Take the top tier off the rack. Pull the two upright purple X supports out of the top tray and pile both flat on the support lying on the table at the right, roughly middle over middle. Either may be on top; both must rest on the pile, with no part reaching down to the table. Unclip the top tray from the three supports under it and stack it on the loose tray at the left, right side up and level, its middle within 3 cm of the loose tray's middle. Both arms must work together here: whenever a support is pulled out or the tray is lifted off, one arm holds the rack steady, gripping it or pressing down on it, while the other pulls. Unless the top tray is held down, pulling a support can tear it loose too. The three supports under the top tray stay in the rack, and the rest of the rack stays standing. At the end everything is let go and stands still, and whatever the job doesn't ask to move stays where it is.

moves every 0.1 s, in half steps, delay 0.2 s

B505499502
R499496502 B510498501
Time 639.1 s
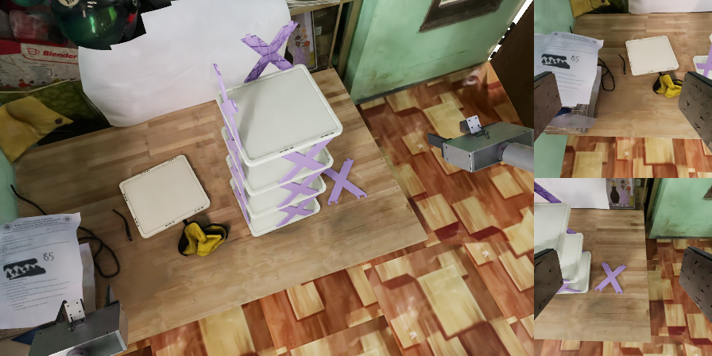C562 R607705383474566570593499536078e665669248 L412715291471567569593504535078e463671153 E500545

R499496502 L502504501 B514497501
B517496500
B518496500
B519496500
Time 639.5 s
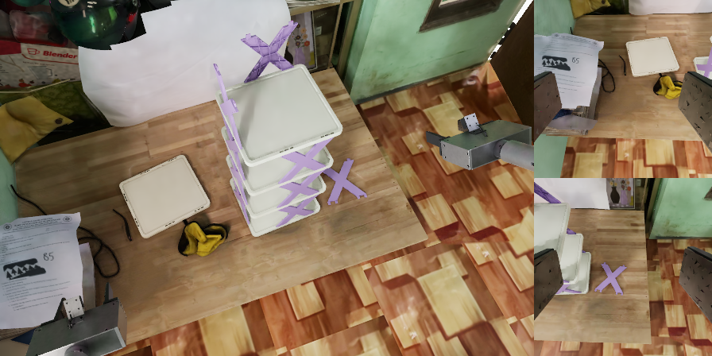C562 R607705386474566570593499536078e664669251 L411715294471567569593504536078e462671155 E500545

B519496500
B519496500
B519495500
B518495500
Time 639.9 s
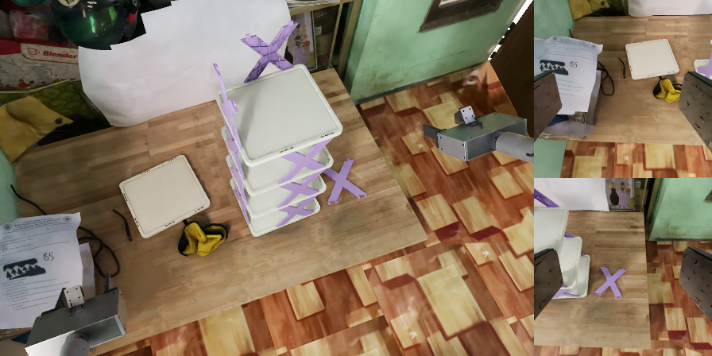C562 R606705391474566570593499536078e663669256 L410715299471567569593504536078e461671160 E500545

B518495500
B518496500
B519496500
B519496500
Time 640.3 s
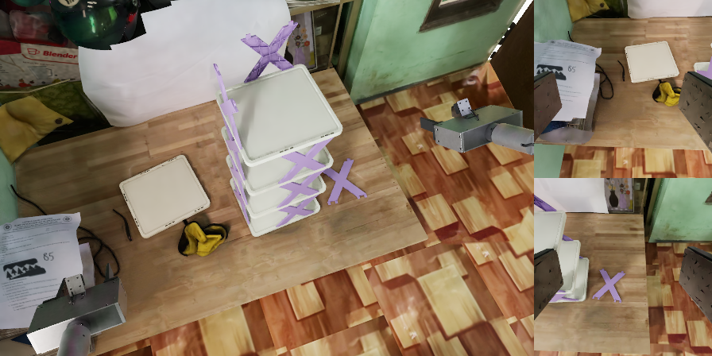C562 R605705396474566570593499536078e663669261 L409715304471567569593504536078e461671165 E500545

B519495500
B519495500
B519495500
B519496500
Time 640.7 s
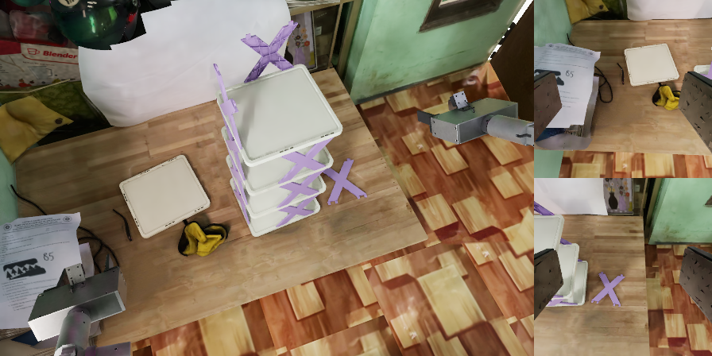C562 R604705401474566570593499536078e662669266 L409715309471567569593504536078e460671170 E500545

B518496500
B518496500
B518496500
B518495500
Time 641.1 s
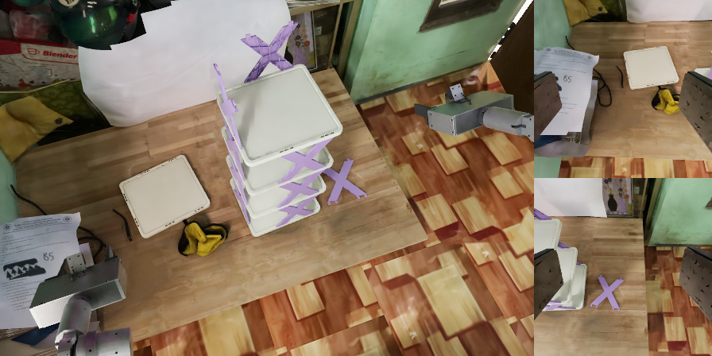C562 R603705406474566570593499536078e661669271 L408715314471567569593504536078e459671175 E500545

B519495500
B519495500
B519496500
B519496500
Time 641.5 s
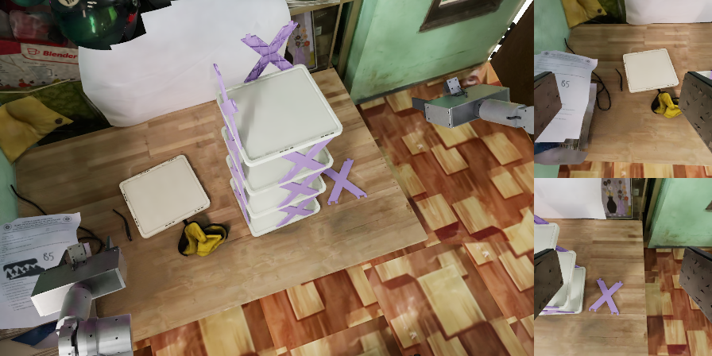C562 R603705411474566570593499536078e660669276 L407715319471567569593504536078e458671180 E500545

B519496500
B518496500
B518495500
B518495500
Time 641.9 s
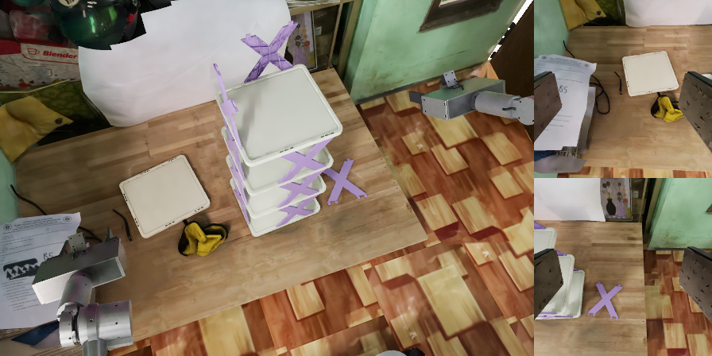C562 R602705416474566570593499536078e659669281 L406715324471567569593504536078e457671185 E500545

B519495500
B519496500
B519496500
B519496500
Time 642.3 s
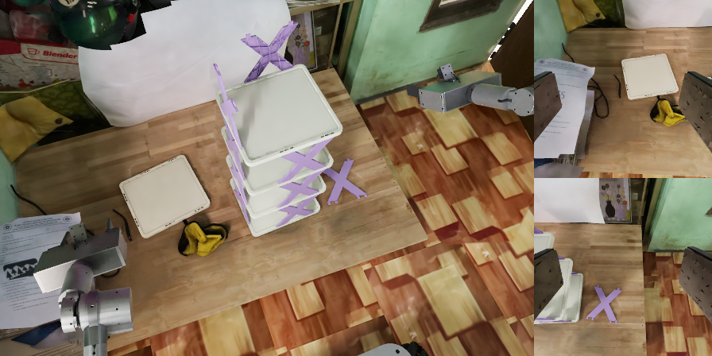C562 R601705421474566570593499536078e659669286 L405715329471567569593504536078e457671190 E500545

B519496500
B518495500
B518495500
B518495500
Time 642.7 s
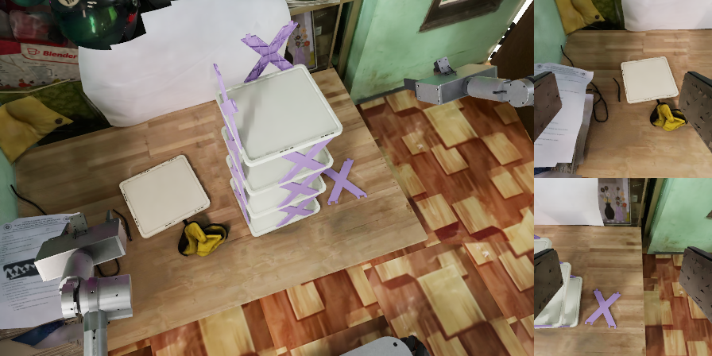C562 R600705426474566570593499536078e658669291 L404715334471567569593504536078e456671195 E500545

B519496500
B519496500
B519496500
B519496500
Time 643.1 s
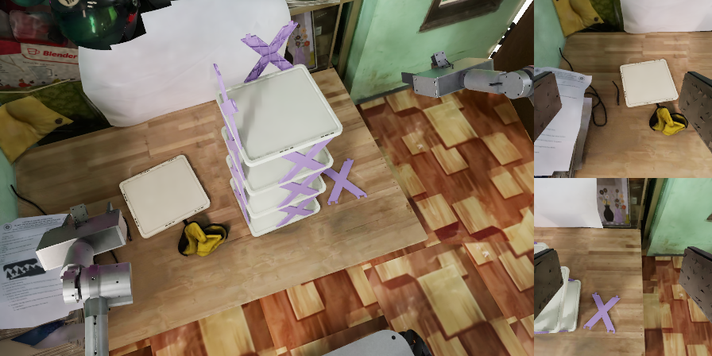C562 R599705431474566570593499536078e657669296 L404715339471567569593504536078e455671200 E500545

B518495500
B518495500
B518495500
B519496500
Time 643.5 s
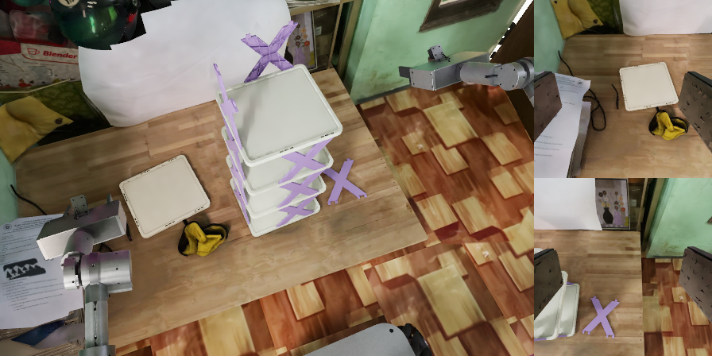C562 R599705436474566570593499536078e656669301 L403715344471567569593504536078e454671205 E500545

B519496500
B519496500
B519496500
B519495500
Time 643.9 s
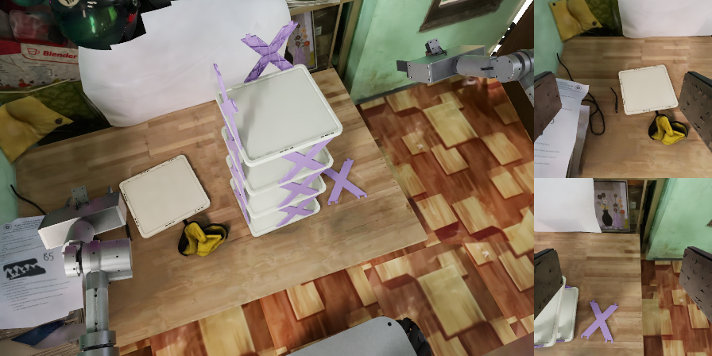C562 R598705441474566570593499536078e655669306 L402715349471567569593504536078e453671210 E500545

B519495500
B519495500
B518496500
B518496500
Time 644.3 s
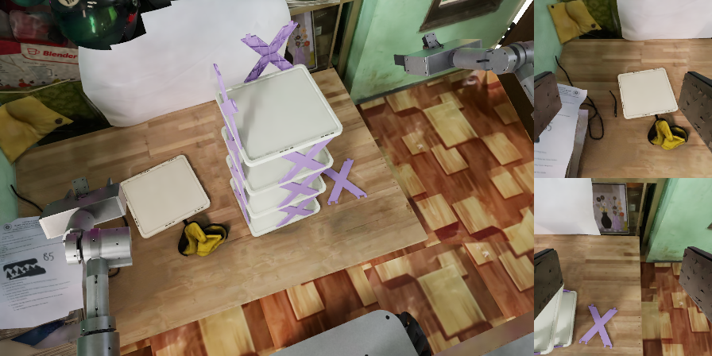C562 R597705447474566570593499536078e655669311 L401715354471567569593504536078e453671215 E500545

B518496500
B518495500
B519495500
B519495500
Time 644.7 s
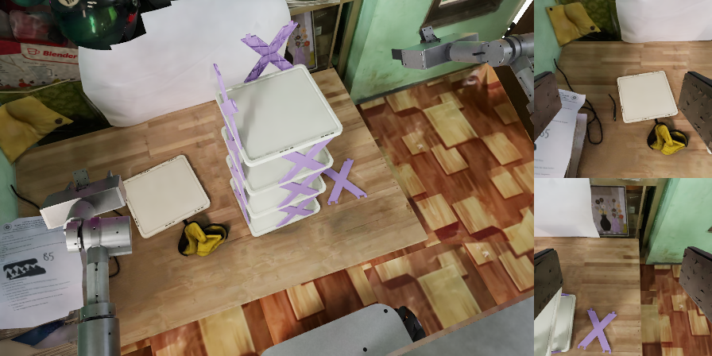C562 R596705451474566570593499536078e654669316 L401715359471567569593504536078e452671220 E500545

B519496500
B519496500
B519496500
B518496500
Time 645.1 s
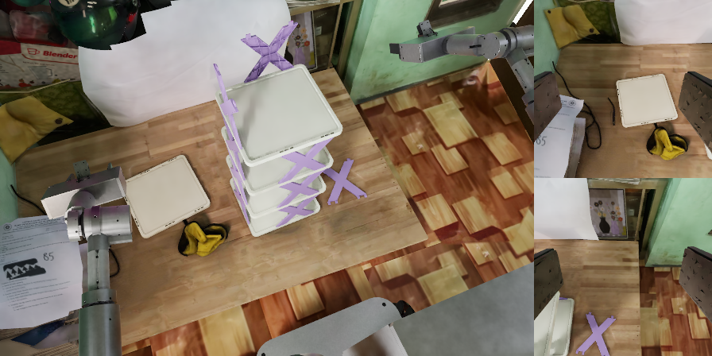C562 R595705457474566570593499536078e653669321 L400715364471567569593504536078e451671225 E500545

B518495500
B518495500
B519495500
B519496500
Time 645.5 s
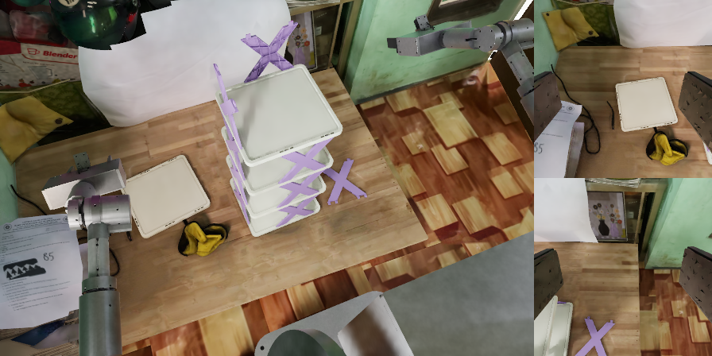C562 R595705462474566570593499536078e652669326 L399715369471567569593504536078e450671230 E500545

B519496500
B519496500
B519496500
B518495500
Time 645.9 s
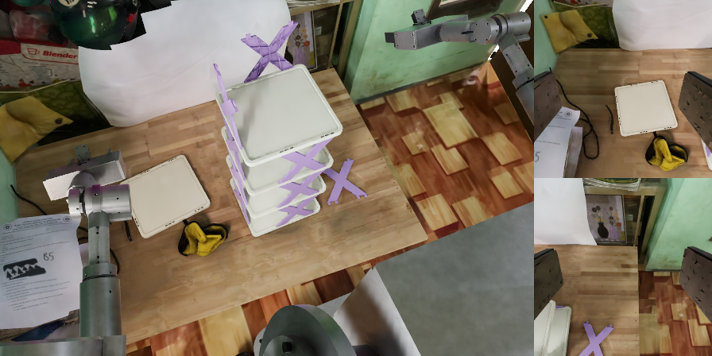C562 R594705467474566570593499536078e651669331 L398715374471567569593504536078e449671235 E500545

B518495500
B518495500
B519496500
B519496500
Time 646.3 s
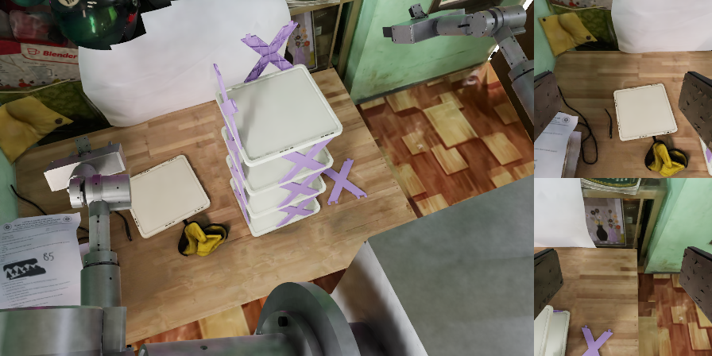C562 R593705472474566570593499536078e651669336 L397715379471567569593504536078e449671240 E500545

B519496500
B519496500
B514496500
B509497500
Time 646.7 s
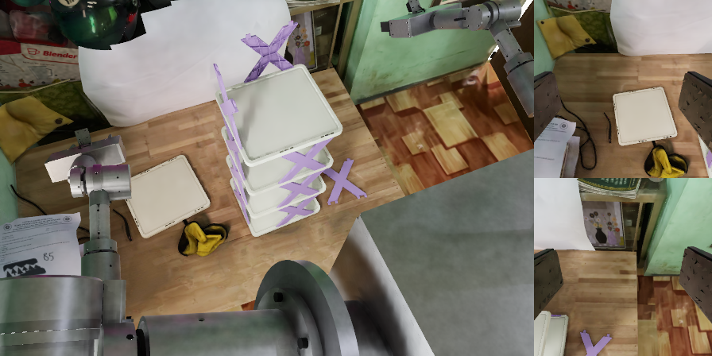C562 R592705477474566570593499536078e650669341 L396715384471567569593504536078e448671245 E500545

hold
hold
hold
hold
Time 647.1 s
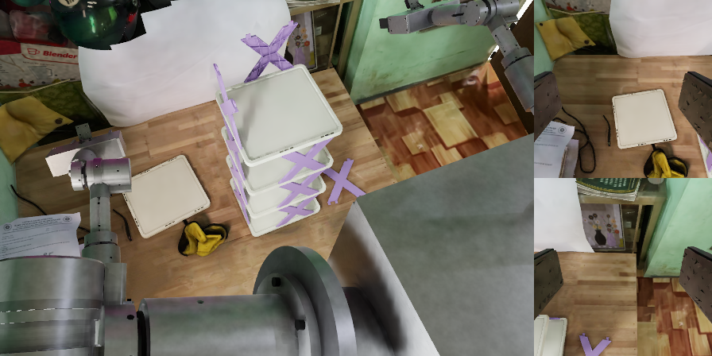C562 R592705479474566570593499536078e650669343 L396715386471567569593504536078e447671248 E500545

L502504501499500497500e499500502
L512518502497500490500e497500507
L528536506494500483500e494500515
L546550509491502473500e491500522
L560556510489504466500e489498530
L574556513487504461500e486498536
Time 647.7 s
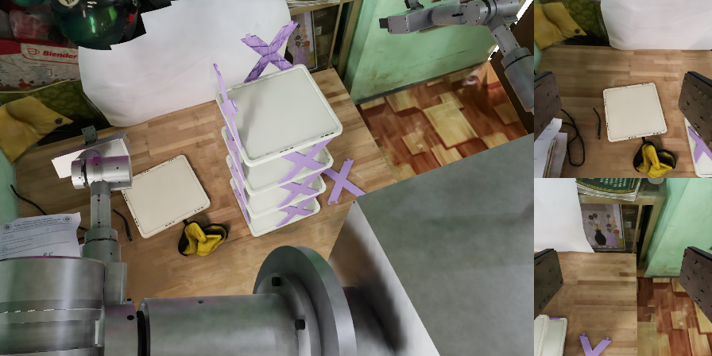C562 R592705479474566570593499536078e650669343 L402722387481573566593493535078e446670251 E500545

L587552514487504456500e487496540
L599544514486506452500e485494544
L608532513487508450500e485494544
L615514514488510448500e485492546
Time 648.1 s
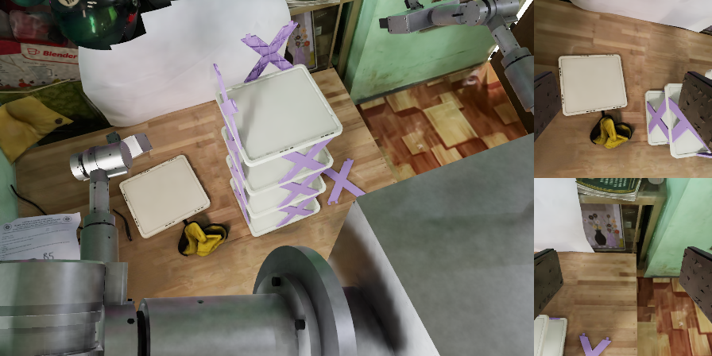C562 R592705479474566570593499536078e650669343 L421735389508581558588466534078e444670259 E500545

L616498514490510447500e487490546
L612482515491510450500e487490544
L604470514493510452500e488490543
L589460513495510457500e489490539
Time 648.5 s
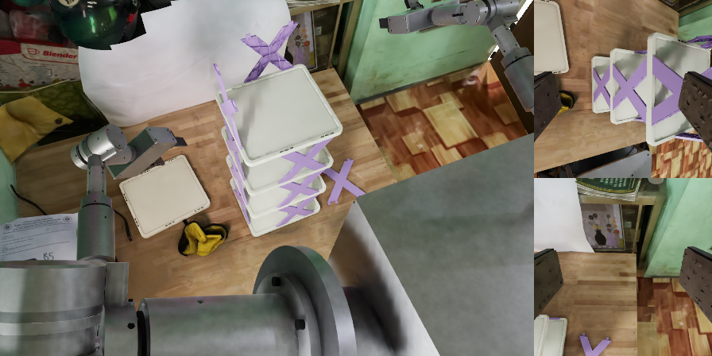C562 R592705479474566570593499536078e650669343 L446736391543575549571438532078e441668267 E500545

L577454512495508462500e492490533
L560456510497508469500e494492528
L544466508500506478500e495494519
L523478507501502487500e496496509
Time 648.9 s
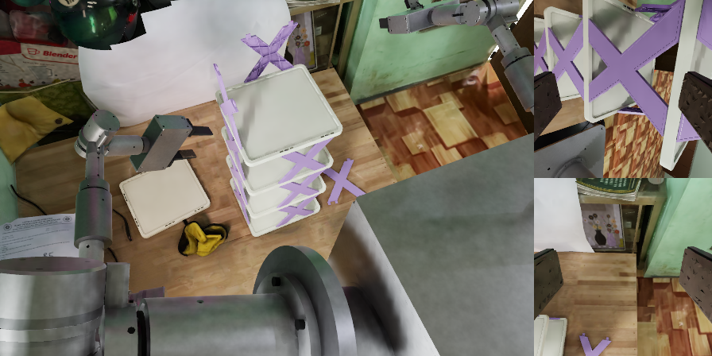C562 R592705479474566570593499536078e650669343 L463727393566561543553421531078e439666274 E500545

L507492503e499498504
hold
hold
hold
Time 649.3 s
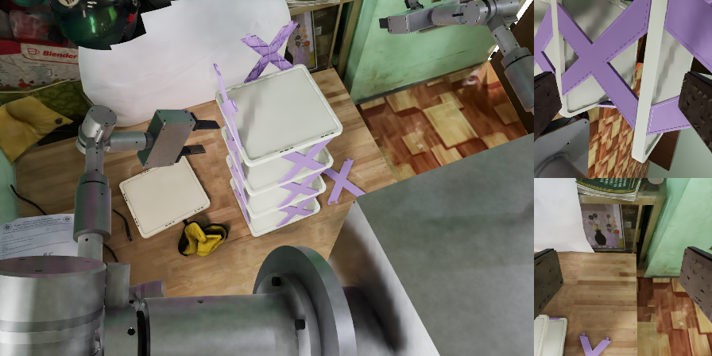C562 R592705479474566570593499536078e649669343 L466725394570557543549418530078e439665276 E500545

hold
R493500497499500504500e498500499
R473504487494502511500e496500499
R445508475488504519500e492500499
R421510461484504530500e488502498
R400510449477506538500e485502494
R383508436470508544500e480502497
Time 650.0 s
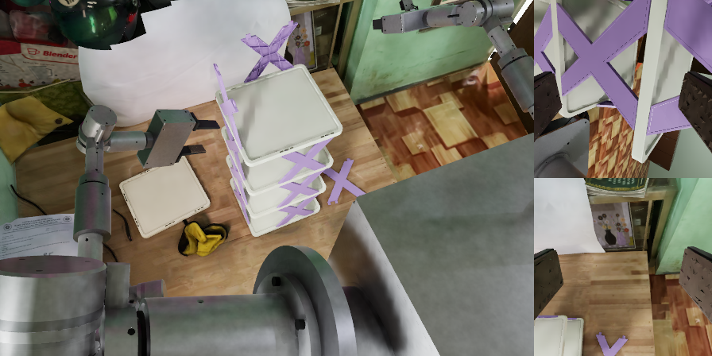C562 R582706474466567566593515533078e648669343 L466725394570557543549418530078e439665276 E500545

R368502424465508547500e478500496
R363500411459508551500e478500496
R362492402455508551500e477500493
R361486393449508549500e474500494
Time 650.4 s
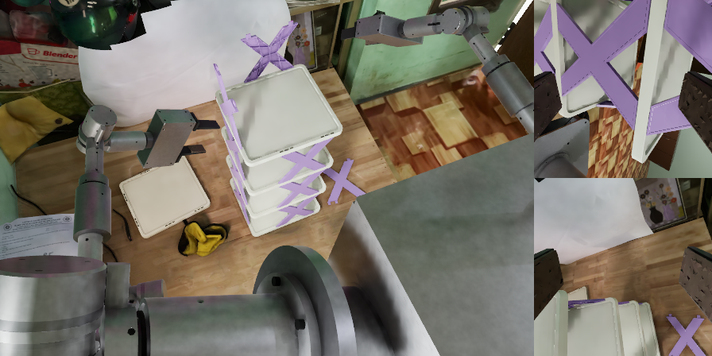C562 R555707459446566552583554517078e644669342 L466725394570557543549418530078e439665276 E500545

R362480385444508547500e474500496
R370474382441508544500e474500494
R378470381440506539500e474500494
R388466383440504535500e476498495
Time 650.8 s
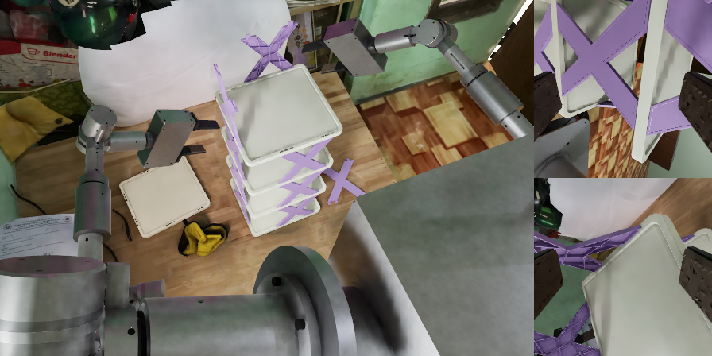C562 R526703435426560530558580482078e639669341 L466725394570557543549418530078e439665276 E500545

R402462386439504530500e477498493
R417462393443502525500e479498492
R429464405449500521500e483498494
R443468418456500515500e484498496
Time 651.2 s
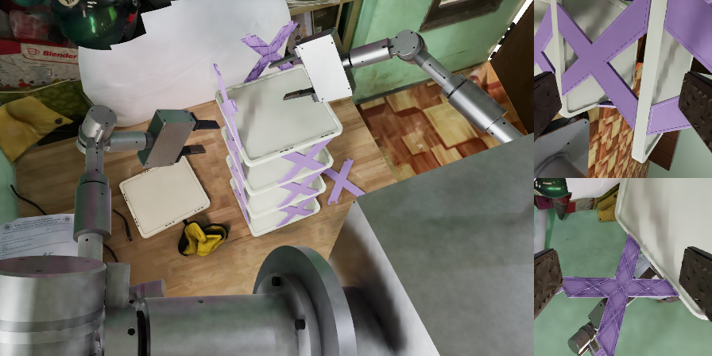C562 R505696411414550508538575445078e634669340 L466725394570557543549418530078e439665276 E500545

R458474437466500511500e489500496
R469478452473500509500e493500497
R483488472485500505500e496500499
R495496492e498500499
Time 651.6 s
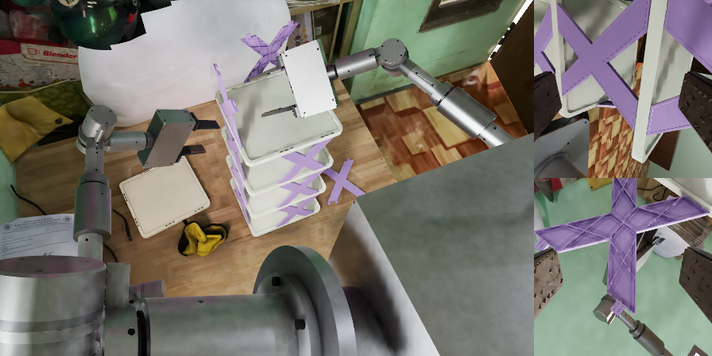C562 R495690397409542495531560426078e632668339 L466725394570557543549418530078e439665276 E500545

hold
hold
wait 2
R484504498498500499474 L521506512499500502472
R467506496498498499474 L542510525499502502472
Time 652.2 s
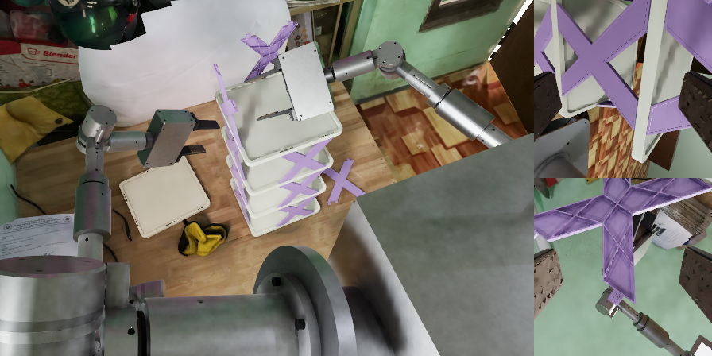C562 R495690396409541494531559425078e630668339 L466725394570557543549418530078e439665277 E500545

R465506495500498500490 L546512526500502500489
R469506497 L540510524
R482504497 L525508514
R485504499 L519510512
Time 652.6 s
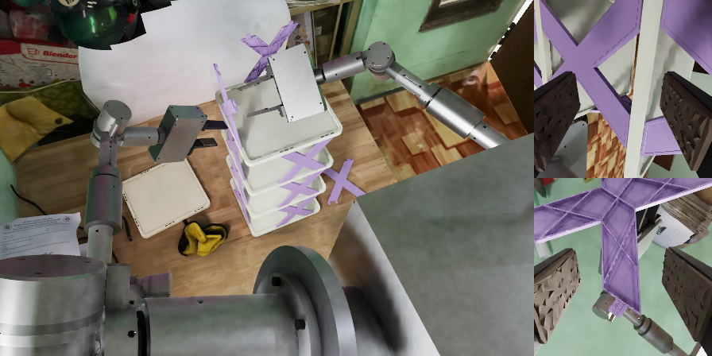C562 R488691395409541493532558425054e627667341 L474727399570558542549418530053e441665280 E500545

R485506499 L517512511
R485504499 L517510511
R489504500 L514506508
R494502500 L507504503
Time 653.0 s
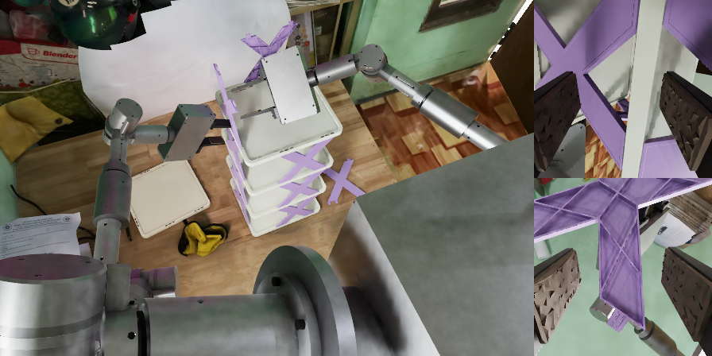C562 R485692395409541493532558425054e625666341 L477729401570558542549418530052e443664282 E500545

R494502500 L502504501
R492504499 L498506499
R492504499 L498506499
R490504498 L498508499
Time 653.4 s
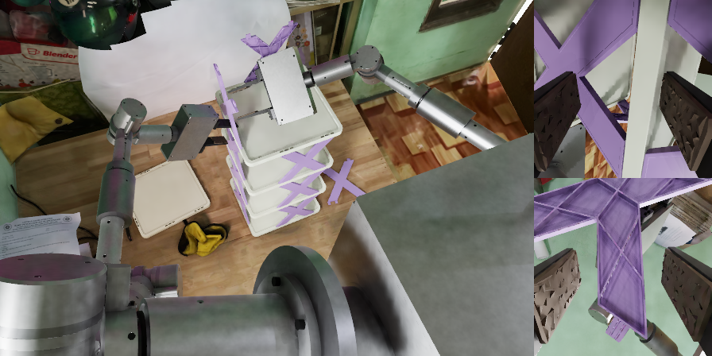C562 R484693394409541493532558425054e623666342 L478730401570558542550418530052e444664283 E500545

R490504498 L498508499
R494502500 L498506499
R497500501500500500460
R498500499500500500460
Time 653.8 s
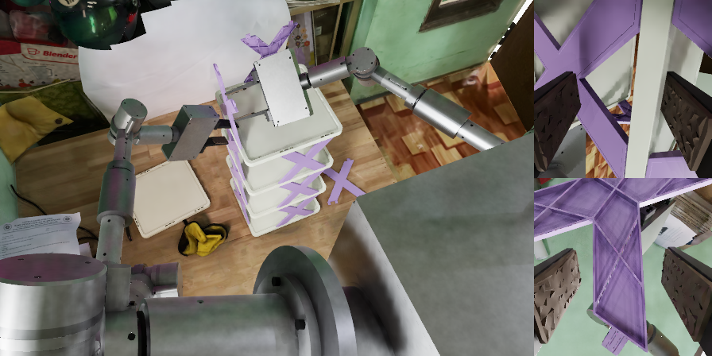C562 R482694394409541493532558425054e622666342 L479731402570557542549418529052e444664284 E500545

R500500500500500500465
R500500500500500500470
R500500500500500500470
R500500500500500500470
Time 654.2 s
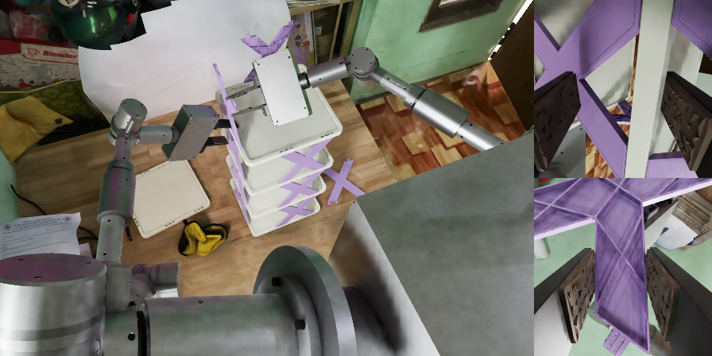C562 R482693394409541493532559425031e622665342 L478731402570557542549418529052e444664284 E500545

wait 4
L500502500
L500506500
L500504500
hold
hold
hold
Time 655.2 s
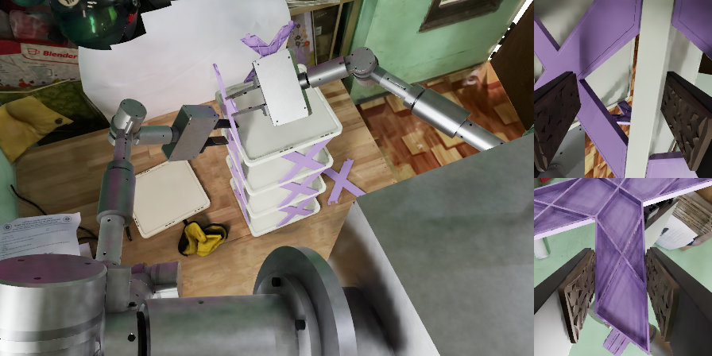C562 R481693394409541493532559426031e622665342 L478731402571557542549418529052e444664284 E500545

R500492500
R500484500
R500482500
R500480500
R500462500
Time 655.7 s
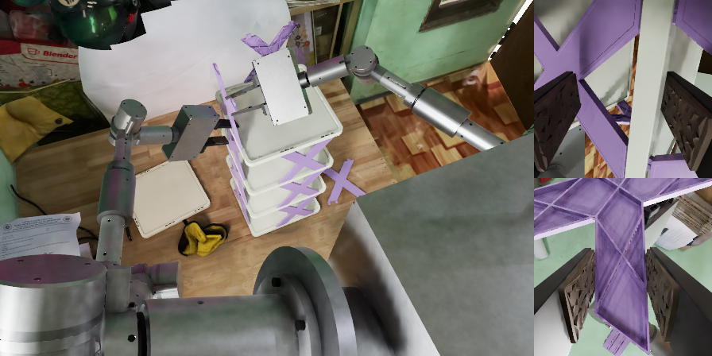C562 R481691394409541493532558425031e622665342 L478731402571557542549418529052e444664284 E500545

R500442500
R499434502
R499436502
R499464502
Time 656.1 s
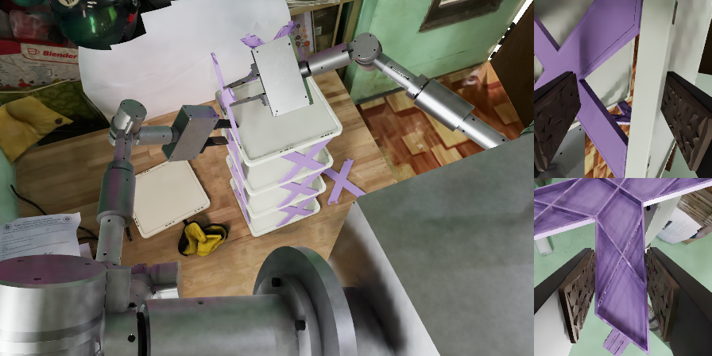C562 R481681394409541493532557424031e622665344 L478731402571557542549418529052e444664284 E500545

R500490500
hold
hold
hold
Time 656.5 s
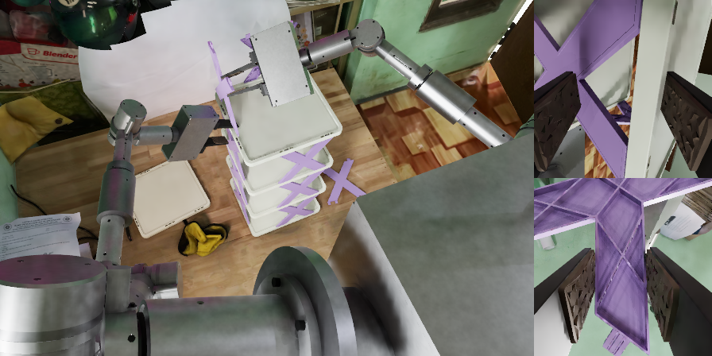C562 R481676394409541493532558425031e622665346 L478731402571557542549418529052e444664284 E500545

hold
R527508519e516504504
R602526565503500497490e558514510
R699546611508500495490e616522517
R785550627518498492490e670520514
R686532574511498494490e612508505
